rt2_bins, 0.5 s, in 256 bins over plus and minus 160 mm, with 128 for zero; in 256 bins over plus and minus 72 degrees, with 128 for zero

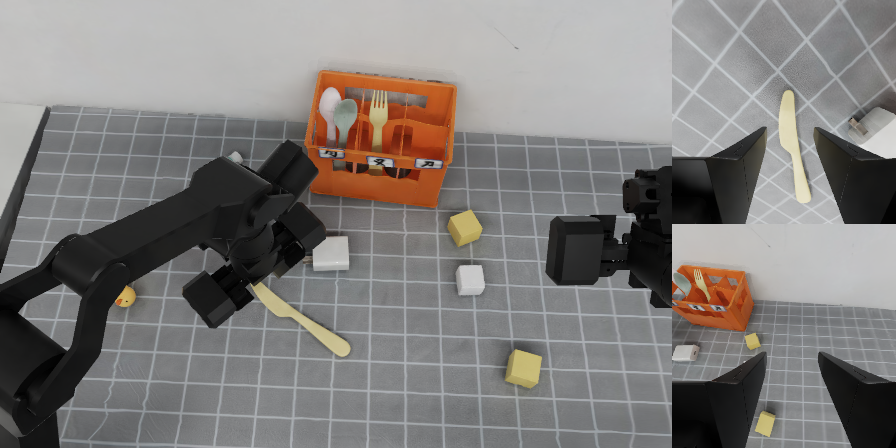R 303 -287 253, 71 4 -70, 5 -100 0, 47. L 313 101 42, 2 -2 -100, 69 -72 2, 42. Camera -7 -8 833, 46 2 -89, 4 -100 0

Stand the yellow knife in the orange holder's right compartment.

0 128 128 128 128 128 128 113 128 128 108 128 128 128 255
